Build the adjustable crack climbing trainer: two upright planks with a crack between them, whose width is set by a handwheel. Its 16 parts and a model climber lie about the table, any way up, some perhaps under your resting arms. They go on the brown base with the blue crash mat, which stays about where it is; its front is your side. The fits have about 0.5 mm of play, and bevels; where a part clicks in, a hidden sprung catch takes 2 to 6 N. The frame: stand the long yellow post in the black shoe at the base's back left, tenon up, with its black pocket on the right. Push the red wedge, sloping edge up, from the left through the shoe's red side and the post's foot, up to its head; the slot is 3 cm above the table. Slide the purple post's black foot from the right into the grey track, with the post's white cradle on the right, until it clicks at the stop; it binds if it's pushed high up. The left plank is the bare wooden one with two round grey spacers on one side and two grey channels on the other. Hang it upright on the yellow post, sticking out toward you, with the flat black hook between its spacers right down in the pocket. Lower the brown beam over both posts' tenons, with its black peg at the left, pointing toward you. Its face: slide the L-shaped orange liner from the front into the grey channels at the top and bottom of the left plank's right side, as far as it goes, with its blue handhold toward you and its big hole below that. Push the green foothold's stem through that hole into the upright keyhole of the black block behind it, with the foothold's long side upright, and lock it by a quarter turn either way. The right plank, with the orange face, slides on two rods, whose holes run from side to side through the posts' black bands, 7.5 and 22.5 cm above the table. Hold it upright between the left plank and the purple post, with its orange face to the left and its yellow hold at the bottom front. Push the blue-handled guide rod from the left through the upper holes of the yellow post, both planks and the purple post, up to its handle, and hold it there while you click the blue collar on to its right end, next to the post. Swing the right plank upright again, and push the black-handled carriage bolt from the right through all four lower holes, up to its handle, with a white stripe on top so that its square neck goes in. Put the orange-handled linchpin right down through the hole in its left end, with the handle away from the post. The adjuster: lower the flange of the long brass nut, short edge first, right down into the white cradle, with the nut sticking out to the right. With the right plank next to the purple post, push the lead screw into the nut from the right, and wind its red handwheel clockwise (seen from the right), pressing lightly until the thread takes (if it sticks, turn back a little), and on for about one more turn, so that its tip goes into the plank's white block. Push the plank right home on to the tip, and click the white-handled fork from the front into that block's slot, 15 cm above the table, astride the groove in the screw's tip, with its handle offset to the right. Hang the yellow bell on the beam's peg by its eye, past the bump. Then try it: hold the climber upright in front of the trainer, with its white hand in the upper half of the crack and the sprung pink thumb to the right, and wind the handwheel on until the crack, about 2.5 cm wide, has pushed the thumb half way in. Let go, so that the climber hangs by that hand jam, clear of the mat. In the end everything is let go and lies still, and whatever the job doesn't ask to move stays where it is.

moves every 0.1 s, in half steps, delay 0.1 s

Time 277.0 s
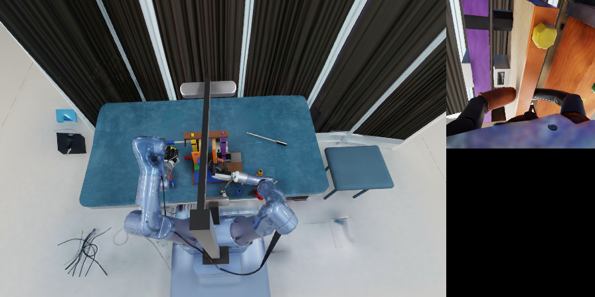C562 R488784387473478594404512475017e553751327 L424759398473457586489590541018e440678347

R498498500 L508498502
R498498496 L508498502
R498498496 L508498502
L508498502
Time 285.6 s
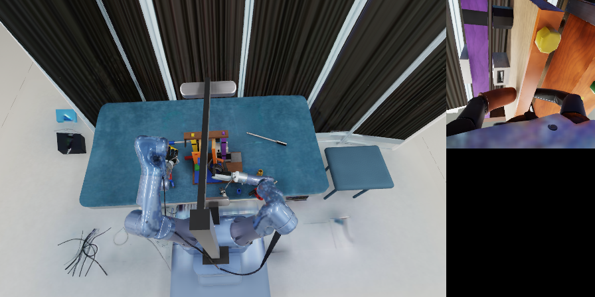C562 R488784386472474592404515475017e552752327 L425759398478457588485590541018e442677346

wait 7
L504498502
L504498502500504502490
L504498502
L504498502
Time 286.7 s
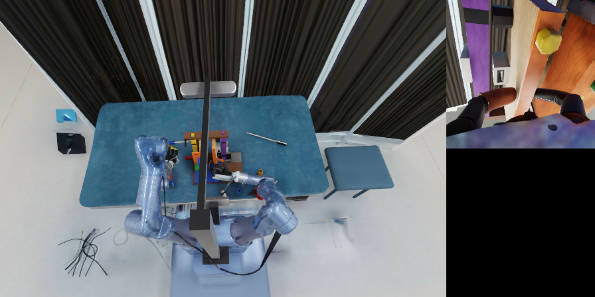C562 R488783386471473592404515475017e552752327 L425759398479457588485590541018e442677346

L504498502
L504498502
L504498502
L504498502
L504498502
L504498502
L510498503
L516498503
L520498503
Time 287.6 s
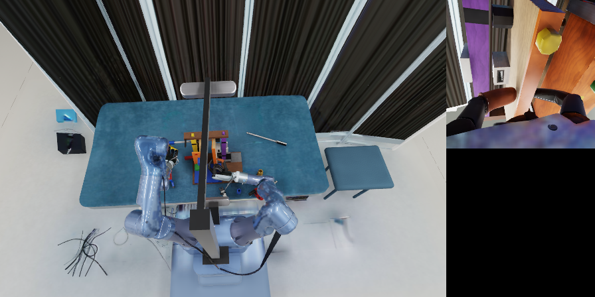C562 R488783386471473592404515475017e552752327 L425759398479457588484590540018e442677346

L520498503500506498490
L526500503500508496490
L532500506500508496490
L500500500500500500490
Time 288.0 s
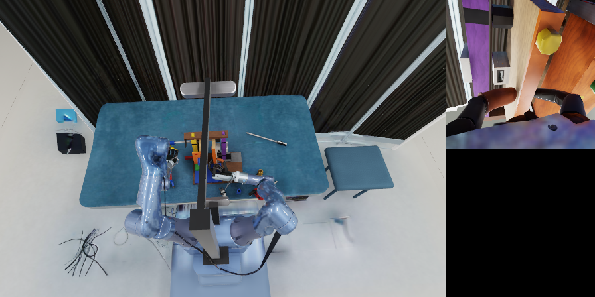C562 R488783386471473592404515475017e552752327 L425759398478457588484590540017e443677346

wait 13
L504498502
L504498504500504502490
L504498502
L504498502
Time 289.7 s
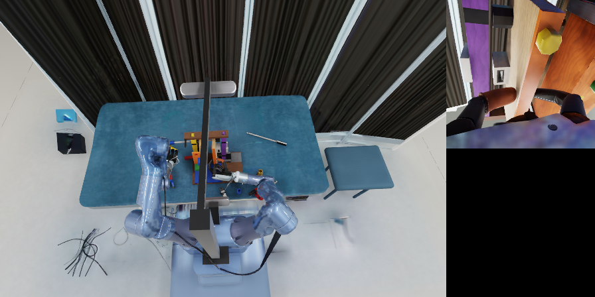C562 R488783386471473592404515475017e552752327 L425759398479457588484590540017e443677346

L504498502
L504498502
L504498502
L504498502
L504498502
L504498502
L510498503
L516498503
L522498503
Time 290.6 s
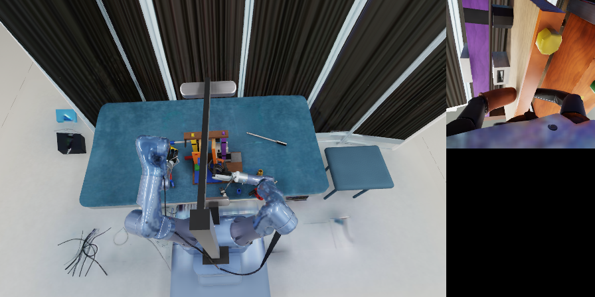C562 R488783386471473592404515475017e552752327 L425759398479457588483590540017e443676346

L520498503500506498490
L526500505500510496490
L532500506502510496490
L536500506502508498490
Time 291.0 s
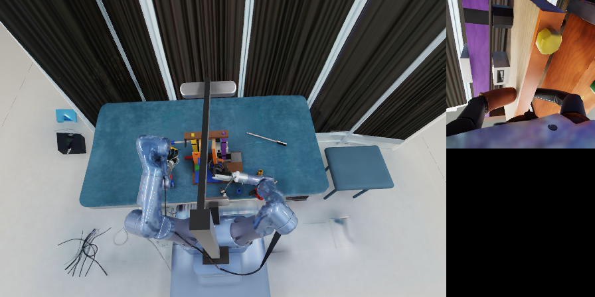C562 R488783386471474592404515475017e552752327 L425759398479457588483590540017e444676346

L500500500500500500490
hold
hold
hold
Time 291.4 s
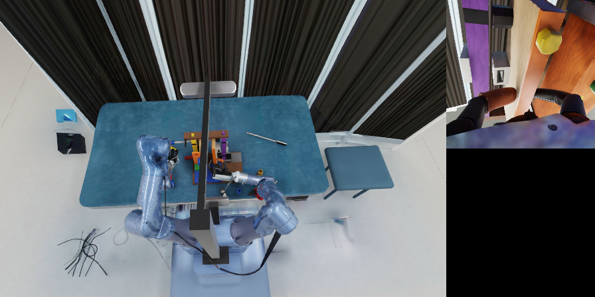C562 R488783386471474592404515475017e553751327 L425759399479457588483590540017e444677346

hold
R500498498496500500490 L500502500
R500496496494500500490 L496502498
R500494494492500500490 L496502498500500500516
R500494494490500497490e545444555 L496502498500498500516
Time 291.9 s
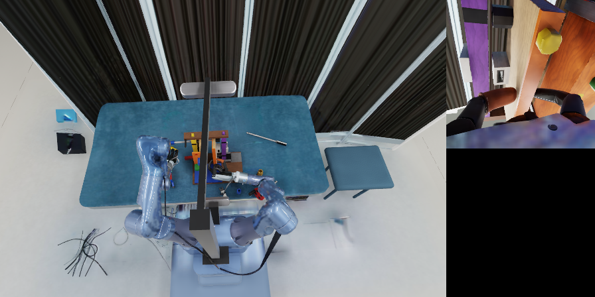C562 R488783385472475593404514475017e555748330 L425759399479457588483590540017e443677346

R500494494490498499490 L496502498500498500512
R500496494492500500490
R498496494492498500490
R498494494492498502490
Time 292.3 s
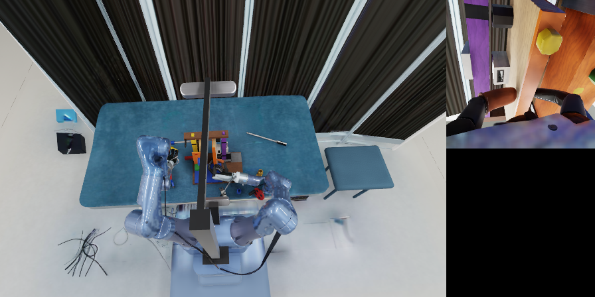C562 R489782384471482594405513473017e561741337 L425759398479457588483590540022e443677346

R498494492492498502490
R498494492492496502490
R498496494494496502490
R498498494
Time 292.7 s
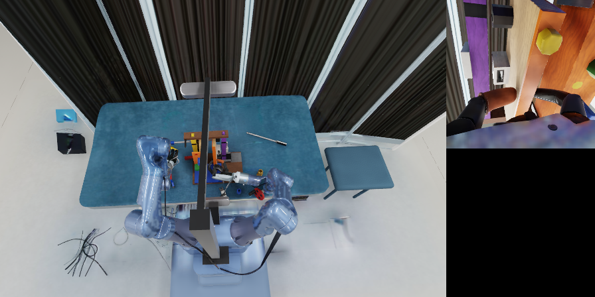C562 R489781384470486594405510471017e562739338 L425759398479457588483590540022e443677346

R498498496
R498498496
R498500496
hold
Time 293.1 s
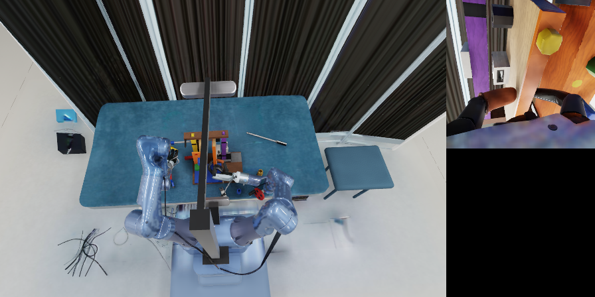C562 R489781383470486594405510471017e562739338 L425759398479457588483590540022e443677346

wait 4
L500504502
L502506504
L504508506
L502508508
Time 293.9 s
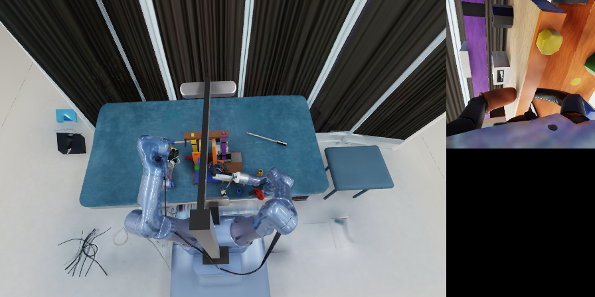C562 R488781383469486594405509470017e562739338 L426760399479457588484590540023e444678346

L496506504
L494502502
L492500500
L492500500
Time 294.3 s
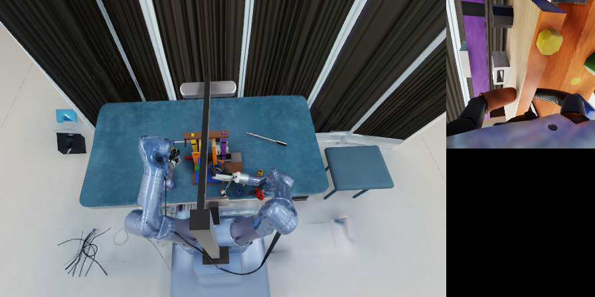C562 R488781383469486594405509470017e562739338 L427761400479457588483590540023e445678346

L492500500
L492500502
L494500502
L496500500
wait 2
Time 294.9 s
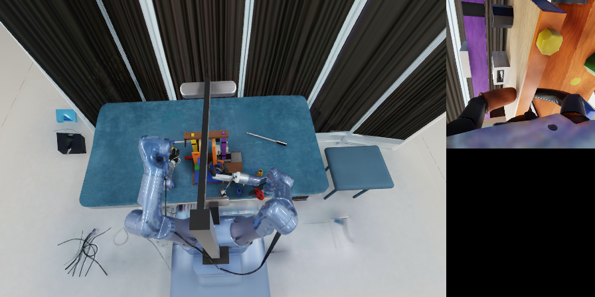C562 R488781383469486594405510471017e562739338 L426761400479457588483590540023e444678346

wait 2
L498500498500500500475
L500500496500500500475
L500500498500500500489
L502500500500500500489
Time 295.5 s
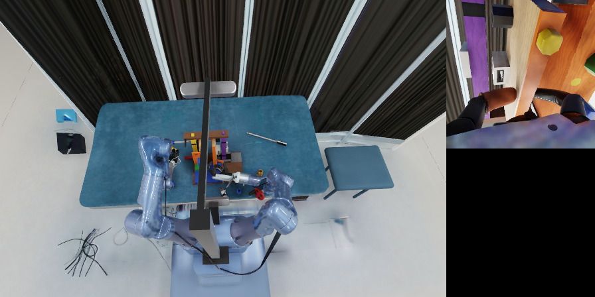C562 R488781383469486594405510471017e562739338 L426761399479457588483590540016e445679346

L504500500500500500489
L504500500
L508500500500502498490
L512500501500506496490
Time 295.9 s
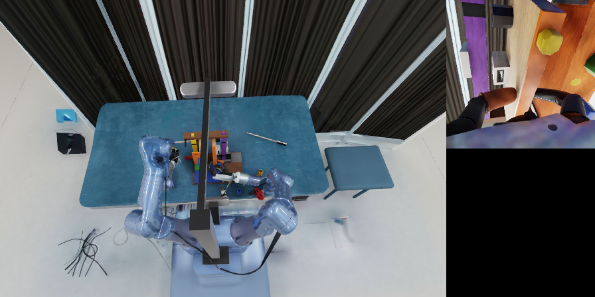C562 R488781383470486594405510471017e562739338 L426761399478457587483590540016e445679346

L516500501500506498490
L522500501
L526502501
L532502502500506496490
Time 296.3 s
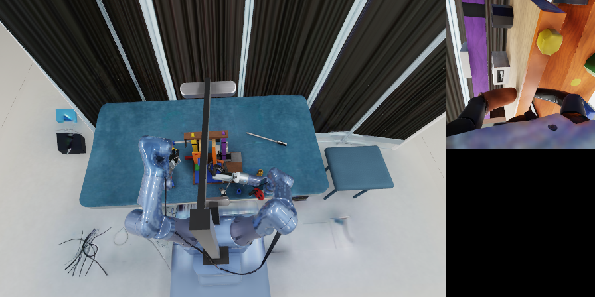C562 R488781383470486594405510471017e562739338 L426760399478456587483590541016e445679346

L536502502500510494490
L500500500500500500490
hold
hold
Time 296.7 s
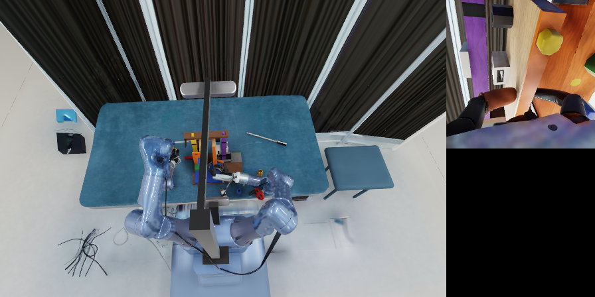C562 R488781383470486594405510471017e562739338 L426760399477456587483590541016e445679346

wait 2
L506500500
L510500501
L512500503
L516500503
L516500503
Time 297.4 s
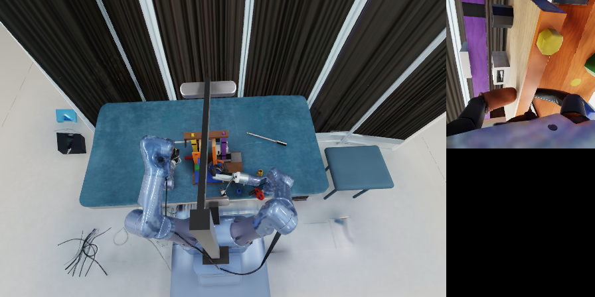C562 R488781383470486594405510471017e562739338 L426760399476456587482590540016e446678346

L514500503
L514500503
L514500503
L514500503
L514500503
L514500503
L514500503
R500498498 L514500503
L514500505500506498490
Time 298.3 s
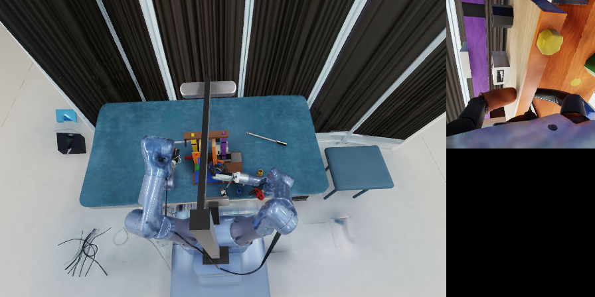C562 R488781383470486594405509471017e562739338 L426760399476456587482590540016e446678346

L516500507500508498490
L516500507500508498490
L508498504
L506498504
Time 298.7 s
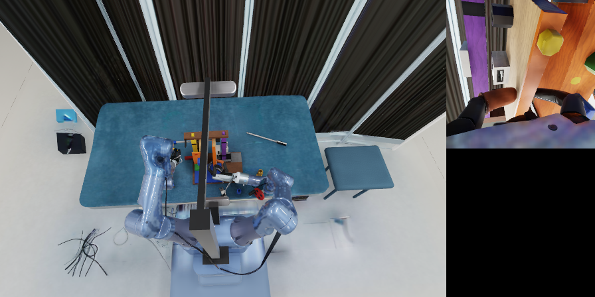C562 R488780383469486594405509471017e562739338 L428761400479457588484590540016e446678346

L508498504
L510498505
L506498502
L504498502
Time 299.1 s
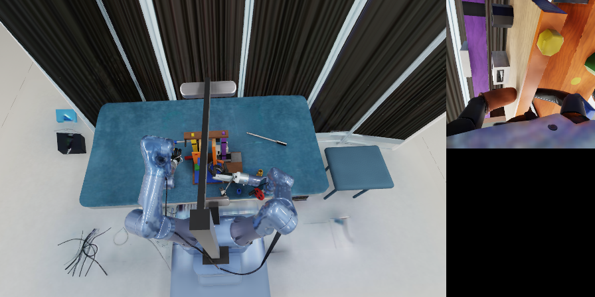C562 R488781383470486594405510471017e562739339 L429760400479457588484590540016e446678346

L504498502
L504498502
L504498502
L504498502
L504498502
hold
R500504502494498502490 L504498500
R502508506488498501490 L506500500
R500508506490500499490 L506500500
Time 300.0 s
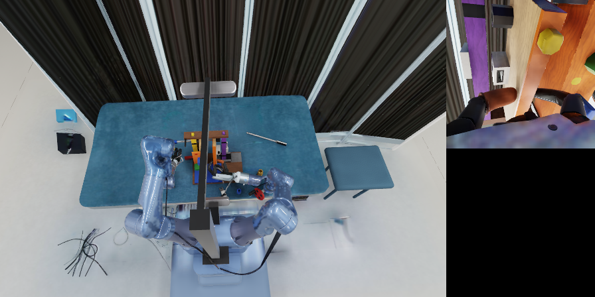C562 R489781383469490594405507469018e562739339 L429760401479457588484590541015e447678346

R500510508490500499490 L506502500
R501512510488500499490 L508502500
R502510508492502498490 L506502500
R502510508490502497490 L506502498
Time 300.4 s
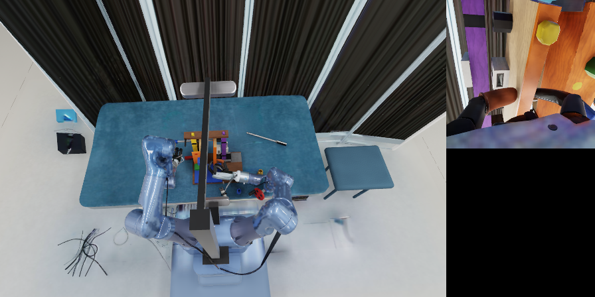C562 R489782384469496595405506469018e562738339 L430760401479456587484590541015e448678346

R501512512486500497490 L510502499
R501510510488500499490 L510504499
R501510510490500499490 L512504499
R501510512488502499490 L512504499
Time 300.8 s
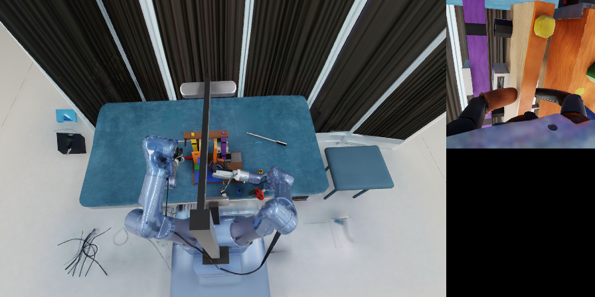C562 R489784386469504595405503468018e562737340 L431760401478456587484590541015e448678345

R500508508490502497490 L512504499
R500508508490500497490 L512504499
R499510512488500499490 L514504499
R499508510490500499490 L514504501
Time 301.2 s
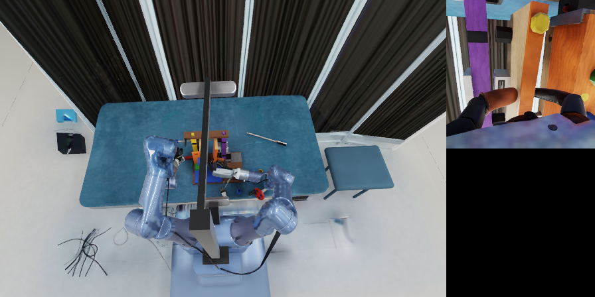C562 R489785388469512594405502468018e562736341 L431760401478456587483590541015e449678345

R497508510490500499490 L516504501
R497510512488500499490 L516504499
R499508510490500497490 L516504499
R500506508492502498490 L516504499
